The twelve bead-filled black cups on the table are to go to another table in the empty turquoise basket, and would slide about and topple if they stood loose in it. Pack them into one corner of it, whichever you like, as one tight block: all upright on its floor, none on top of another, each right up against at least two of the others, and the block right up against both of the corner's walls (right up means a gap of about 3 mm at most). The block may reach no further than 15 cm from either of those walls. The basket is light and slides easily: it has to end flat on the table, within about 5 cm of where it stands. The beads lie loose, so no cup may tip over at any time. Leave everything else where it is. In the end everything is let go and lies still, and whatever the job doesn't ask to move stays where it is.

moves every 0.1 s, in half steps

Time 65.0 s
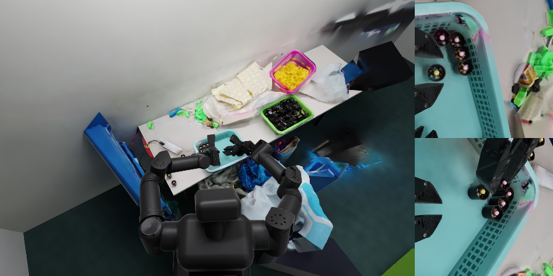C559 R530835425438574527539499592016e597752333 L507825424492579561599500513037e442742347

R448518484 L482450491e461490497
R439522486 L465458481504500500500e444492491
R432522487 L448470475
R443522493 L446480469504502500500
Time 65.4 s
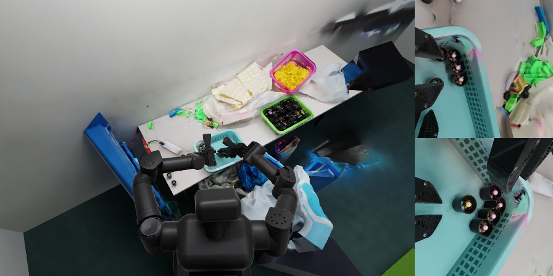C559 R519838424438573527539499592016e592755334 L499817421492577563599500513037e431739345

R457518500 L440490468
R462516503 L439496466504500500500
R470510505 L440498468506500501500
R471504508 L439504466
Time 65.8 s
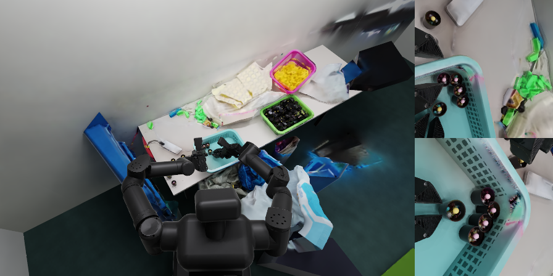C559 R513841424438574526539500592016e586756335 L488815416492574566599499513037e420738341

R474500511 L438506463504500502500
R472500510 L439504466506500501500
R473498508 L440510464
R471500508 L438510463502500501500
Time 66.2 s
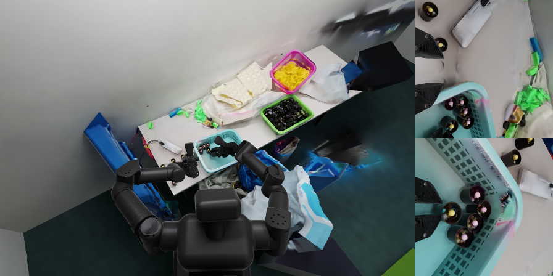C559 R508841427438574527539500592016e580756337 L474815409491572569599500513037e407737333

R476500508 L439514466504500500500
R478500507 L442520465
R489500503 L463518476
R494500499 L472520481502500501500
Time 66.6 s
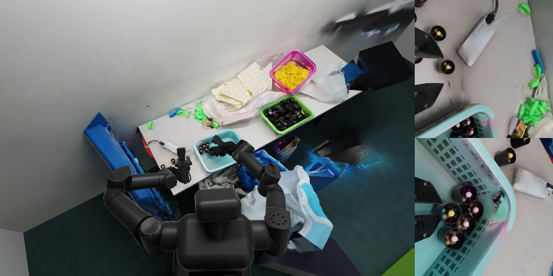C559 R505841428438574527539500592016e576756338 L464817404491570571599499513037e400737326

L475524483
L467534476
L482520486
L491520491
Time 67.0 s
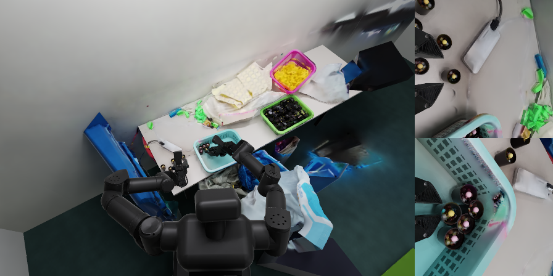C559 R505841428438574527539500592016e576756338 L460822402491570571599500513037e397738323

L496522495
L494524495
L497520494
L498518495
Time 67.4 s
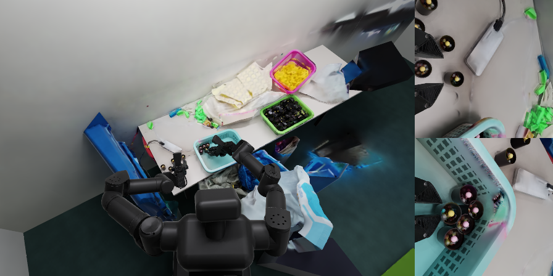C559 R504841428438574527539499592016e576756338 L458825401491570571599500513037e398739322

L498518495
L500516496
L500516496
L500512496
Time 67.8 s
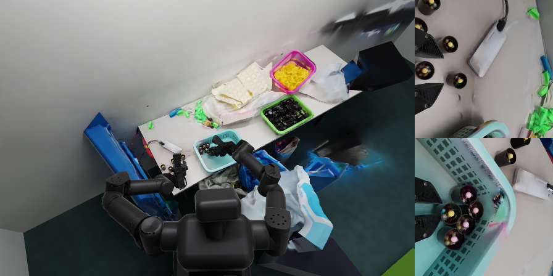C559 R504841428438574527539499592016e576756338 L458827401491570571599500513037e398740322

L500508496
L501504498
L501504498
L501504498
L503502499
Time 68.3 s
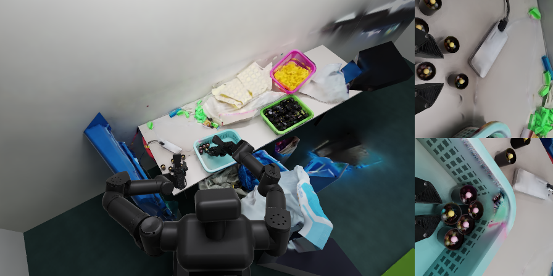C559 R504841428438574527539499592016e576756338 L458828400491570571599500513037e398741322

hold
hold
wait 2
R496500498 L501518498502500501500
R495500497 L501534498
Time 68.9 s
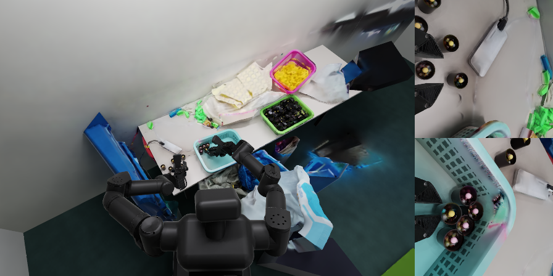C559 R504841428438574526539500592016e576756338 L458829401491569572599500513037e398741322

R493498496 L500544496
R494500499 L498540499
R496500500 L498532499
R496500500 L499528497
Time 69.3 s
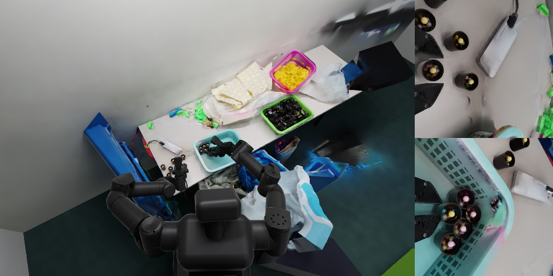C559 R503841427438574526538499592016e575756338 L458837401491569571599500513037e401745323

L499522497
R494498499 L499518497
R496500500 L498510499500500500482
R494498499 L500504500500500500482
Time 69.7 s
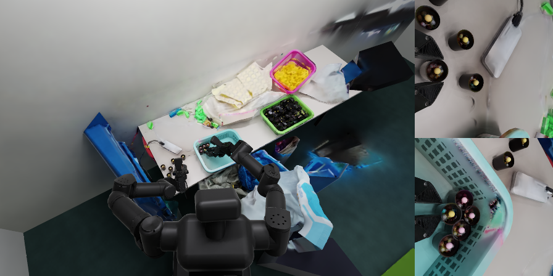C559 R502841427438574526538499592016e575756338 L458840400491569571599500513033e402747323

R496500500 L500500500500500500486
L500500500500500500493
R497500501 L500500500500500500493
L500498500500500500493
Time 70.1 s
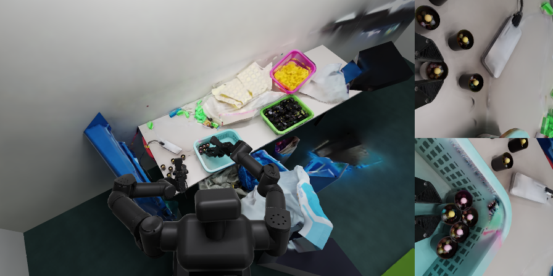C559 R501841426438574526538499592016e575756338 L458840400491569571599500513027e402746323

L500472500
L500446500
L503426506
L510422512
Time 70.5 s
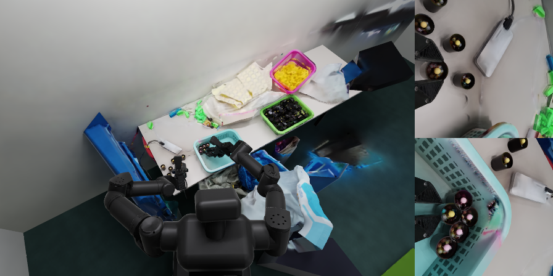C559 R501841427438574526538499592016e576756338 L459830400491570571599500513027e399742323

L511428513
R520488497 L522434518503504499490
R538476493 L532436521503506499490
R538478497 L526452520
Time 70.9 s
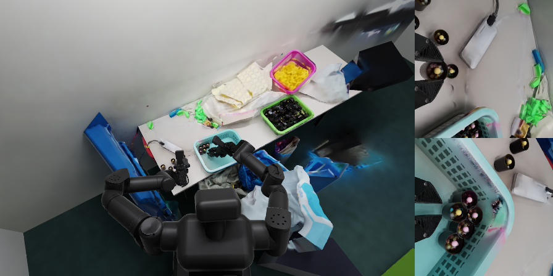C559 R506839426438574526539500592016e581755337 L463818403493569572599500510027e398737325

R543480500500506500500 L535462523500506500490
R556480497500512500500 L546468529500508500490
R574480500500520500500 L560466540503510499490
R572482500500522500500 L560478540500510500490
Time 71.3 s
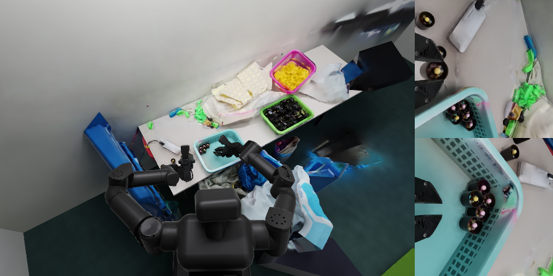C559 R517835425441574532548500588016e592754334 L473814408497570572600500504027e403735330

R569482498500522500500 L563486540500510500490
R569484498500524500500 L562490541503510499490
R571484499499524502500 L561496539503510499490
R572484497499522502500 L559496538500510500490
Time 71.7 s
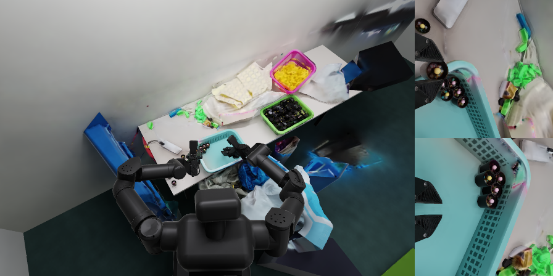C559 R532833425448574542562500578016e602754328 L485813415503569572600500497027e412735337

R573484498500516500500 L561494539500512500490
R571484499502510501500 L562492541502512501490
R545488501502506501500 L560496540500510500490
R517494502 L563496540500510500490
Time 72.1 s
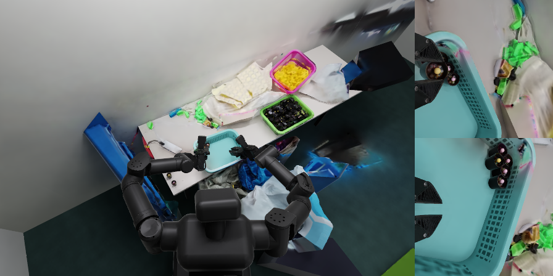C559 R543831425451574545568500574016e609752324 L498813423509570571599500488027e422735343

R496496500 L560498540502508501490
R497496501 L560502540501508498490
R497496501 L557514537500508500490
R497496501 L553520537500508500490
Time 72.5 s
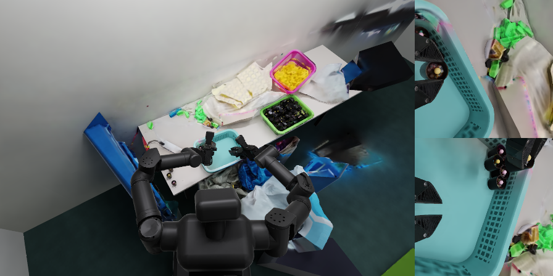C559 R543830425450574545568500574016e609752324 L511814430514569571598500482027e433735347

L533516519
L518524514
L520534513500502500490
L526536511500504500490
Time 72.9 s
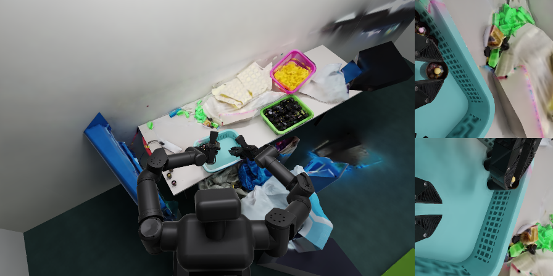C559 R542830425450574545568500574016e609752324 L516819434516569570598499479027e440738348

L510522507
L503518504
L503522504
L504524502
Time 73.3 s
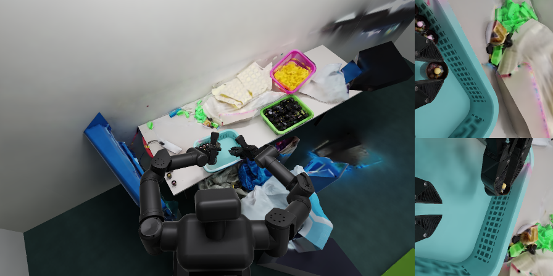C559 R542830425450574545568500574016e609752324 L517824435516569570598499479027e443740347

L502518501
L502514501
L502512501e504518493
L504514502e504520493
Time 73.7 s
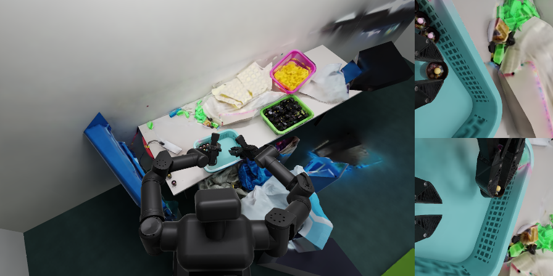C559 R542830425450574545568500574016e609752324 L518827435516569571598500478027e445743347

L502514501
L502510501
L502504501
hold
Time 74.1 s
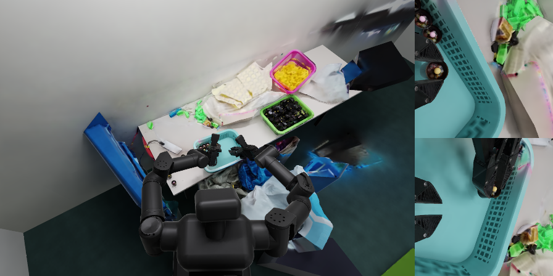C559 R542830425450574545568500574016e609752324 L518829435516569570598500479027e446744346

hold
hold
L502518501500502500490
L502538501
L497546496
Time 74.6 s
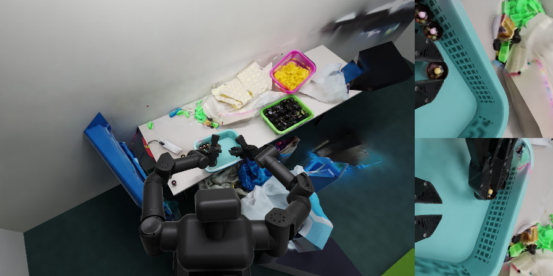C559 R542830425450574545568500574016e609752324 L518833435517569570597499478027e448746345

L497540496
L498530499
L498524499
L498514499499500502514
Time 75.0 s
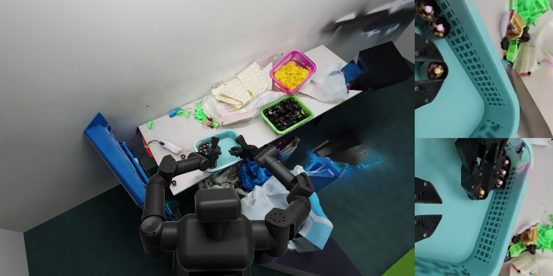C559 R542830425450574545568500574016e609752324 L518838435516569570598500478027e450749344

L498506499499500502512
L499498497500500500510e494510495
L498496495e489510494
L494474490
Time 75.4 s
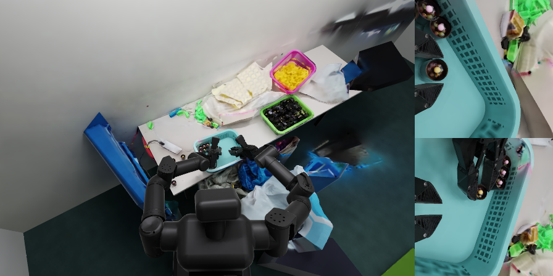C559 R542830425450574545568500574016e609752324 L518837434516569570597500478037e449750344

L494448490
L497426496
L498422499500498500500
L498434499
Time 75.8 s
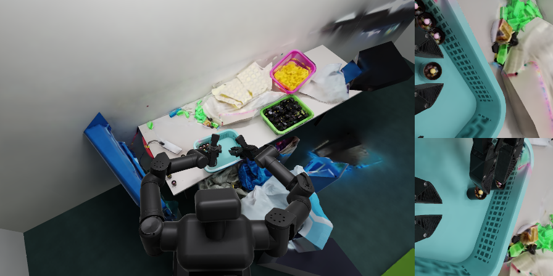C559 R542830425450574545568500574016e609753324 L518825433515570570598500479038e442745345

L479446496501496498500
L458456489500494500500
R483510502 L440468485498492499500
R466522505 L440476482498492499500
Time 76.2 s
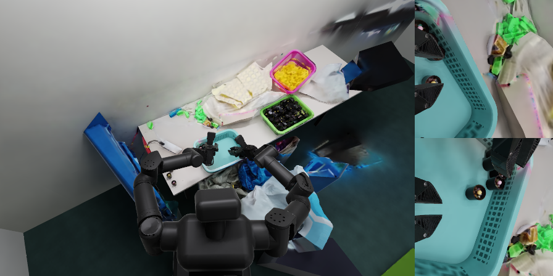C559 R540831426450574546568500573016e607753324 L509817430512570570599500483038e433741345

R453530504 L431486480498490499500
R451534504 L434490479498490499500
R452534506 L432496478497488501500
R455532508 L433498476497488501500
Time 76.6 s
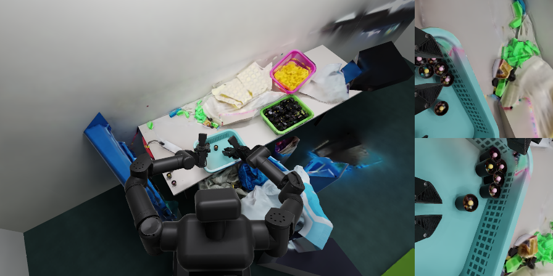C559 R531837427450574545568501574016e600757328 L496815426507571570600500490038e422740341

R462526512 L433500476498488499500
R466520514 L432500478498488499500
R471514516 L432502478496488500500
R476512517 L432500478496488500500
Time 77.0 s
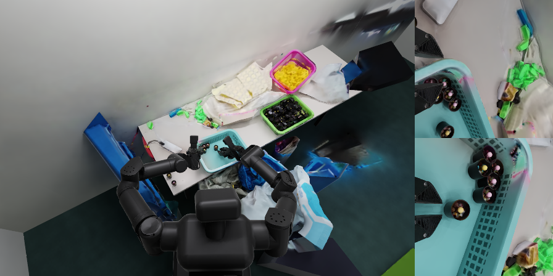C559 R524840430450574545568501573016e592759331 L482815422501572570600500499038e413739336

R479508518 L431500477498488499500
R482502518 L432500475498488499500
R481500519 L432502475497488501500
R480500521 L432500478497488501500
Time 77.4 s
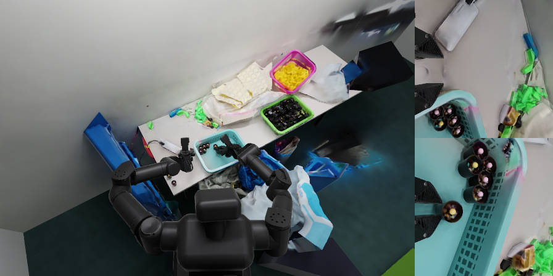C559 R520841433450574545568501573016e586758333 L469815418495573569600500507038e404738330

R477500522 L432502478498488499500
R477500522 L432504478498488499500
R481500519 L433512476497490501500
R484500517 L433516476497490501500
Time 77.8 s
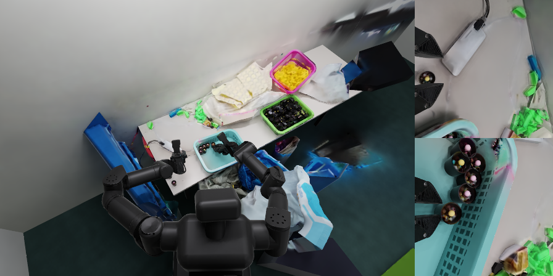C559 R516841437450574545568501574016e580757336 L457816414491573567599499514038e398737325

R493500510 L459512483
R498500504 L468518488
L470524489500498500500
L460528486497494501500
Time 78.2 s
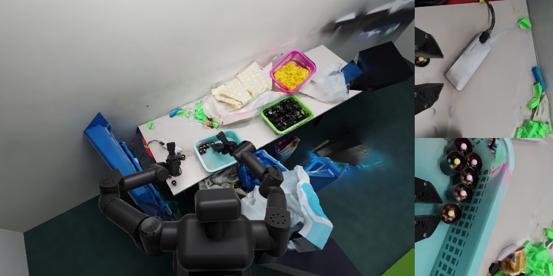C559 R515841438450574545568501573016e578757337 L449820411489574567598500517038e395737320

L476518490
L485518494
L489522494
L489524494
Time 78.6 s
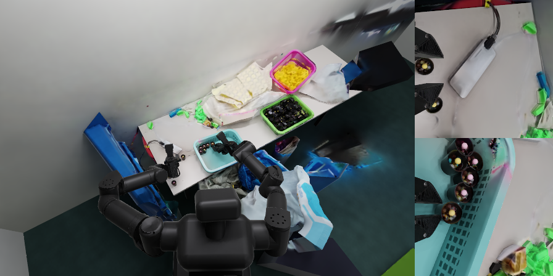C559 R515841438450574545568500574016e578757337 L446824410488574566598500519038e395738319

L493518496
L495516497
L497514496
L497514496
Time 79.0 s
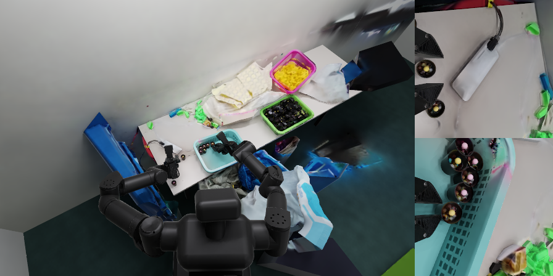C559 R515841438450574545568500574016e578757337 L445826410488574566598500519038e395739319

L497514496
L495512497
L496508498
hold
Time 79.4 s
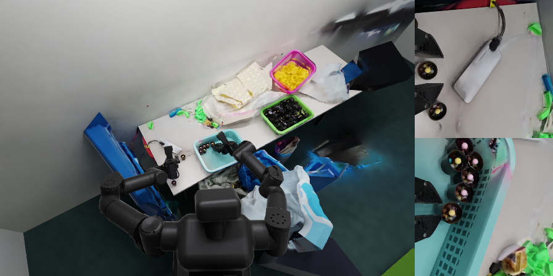C559 R515841438450574545568500574016e578757337 L444828410488574566598500519038e395740319

hold
hold
R497500501 L499518497
R493500501 L499536497500498500500
R491500500 L500542496
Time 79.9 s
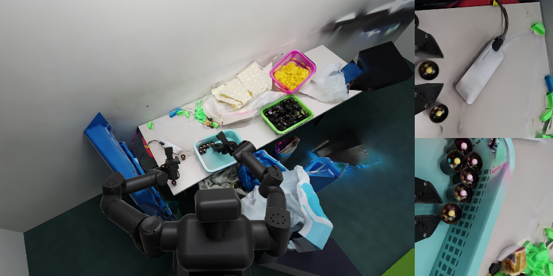C559 R514841438450574545568501574016e577757337 L444832410487574566598500519038e396741320

R493500501 L500540496
R496500503 L498532499
R495500502 L499530497
R495500502 L498522499
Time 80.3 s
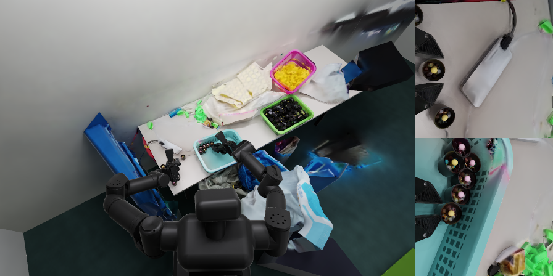C559 R513841438450574545568500574016e576757337 L444838410487574566598500520038e398744320

R495500502 L499518497
R495500502 L498510499500500500481
R496500500 L500504500500500500481
R497500501 L500502500500500500486
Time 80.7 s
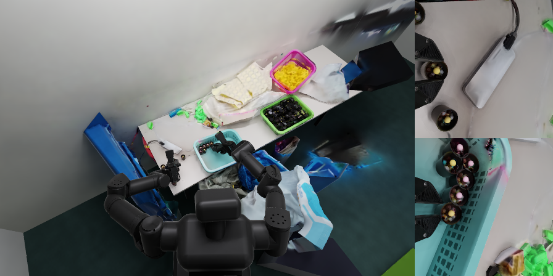C559 R513841438450574545568500574016e576757337 L444840410487574566598500520027e399745320

R497500501 L500500500500500500492
L498500499500500500492
L498500499499500502492
L500474500
L501450498
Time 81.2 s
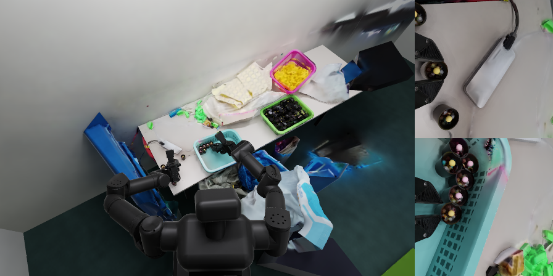C559 R512841438450574545568500574016e576757337 L444838409487575565598501519027e398744320

R511490492 L504428505
R524482485 L507422508
R528484485e548492494 L509434509
R535488480499492497500e547486496 L521438511
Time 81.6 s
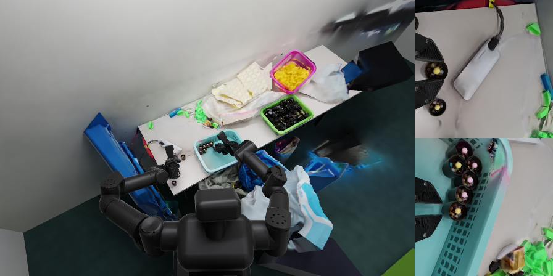C559 R516838436450574545567501574016e583756336 L446825410486575565598501520027e395739320

R544486476498484495500 L533436510501502498490
R539488486499490497500 L529450513
R541492486497488496500 L535460516503504499490
R546492477496480495500 L547466513500504500490
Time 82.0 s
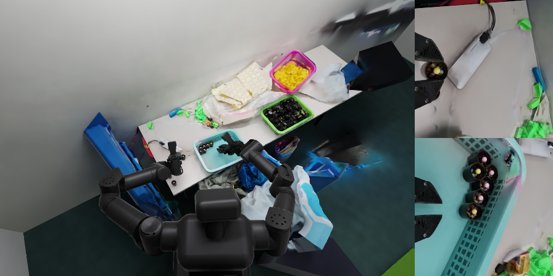C559 R524837431447576537558501581016e591753335 L452817411488574566598500518027e396736322

R563488479499478493500 L564466520501506498490
R561488478498478495500 L566474521501506498490
R559492474497482496500 L564486520500506500490
R561492478500488496500 L566490521502506501490
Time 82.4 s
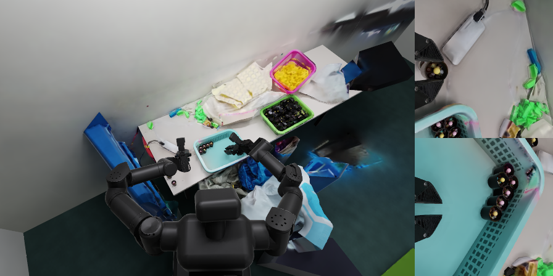C559 R536835427445578529546500589016e599749334 L465813415491574566599500513027e403737329

R539496486499494497500 L566494521502506501490
R512498495 L566496521500506500490
R496498500 L563496522500506500490
L563494522500506500490
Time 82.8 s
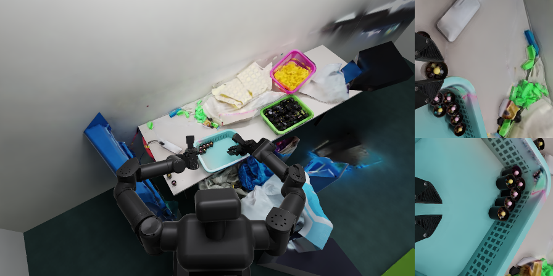C559 R539834425445579528545500589016e601748333 L479813419494574567600500509027e412739336

L564494520500506500490
L566494521501506498490
L566496521501506498490
L566498521
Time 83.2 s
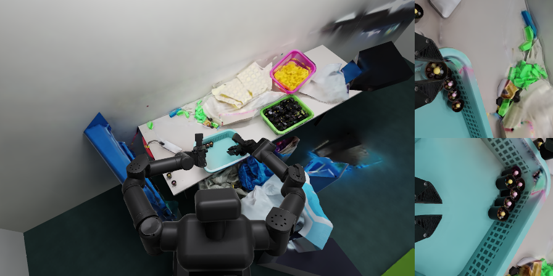C559 R539834425445579528545500589016e601748333 L492813422497574567600500505027e421740341

L566502521500504500490
L564506520500506500490
L560516520
L556524518500504500490
